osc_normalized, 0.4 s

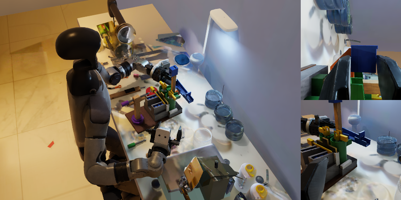R 236 -196 174, 62 79 -2, 79 -62 0, 69. L 371 78 97, 61 -79 -6, 1 -7 100, 22. Camera -43 -771 1028, 22 63 -75, 94 -33 0

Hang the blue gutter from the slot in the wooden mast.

[0.000, 0.000, 0.000, 0.000, 0.000, 0.000, -0.73, -0.006, -0.002, 0.000, 0.008, 0.002, -0.007, 1.00]
